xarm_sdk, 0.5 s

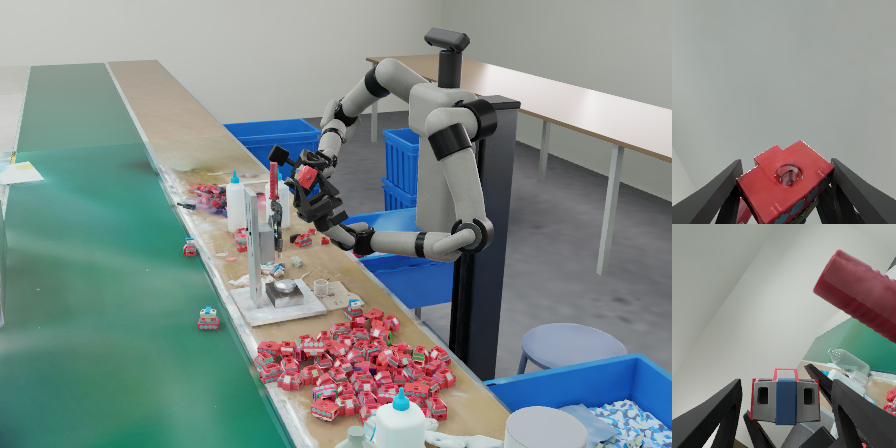R 410 56 360, 48 83 29, 53 -2 -84, 55. L 404 92 355, 36 -1 93, -93 -12 35, 55. Camera 940 1687 853, -33 -88 -34, -93 36 0
right.set_servo_cartesian([409.7, 56.0, 359.5, -71.3, -26.9, -38.5])
right.set_gripper_position(524)
left.set_servo_cartesian([404.1, 92.1, 355.1, 20.8, -2.9, 96.6])
left.set_gripper_position(515)

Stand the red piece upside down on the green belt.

right.set_servo_cartesian([405.6, 57.9, 358.1, -71.2, -27.1, -38.6])
right.set_gripper_position(0)
left.set_servo_cartesian([403.7, 91.7, 355.2, 20.8, -2.9, 96.6])
left.set_gripper_position(123)
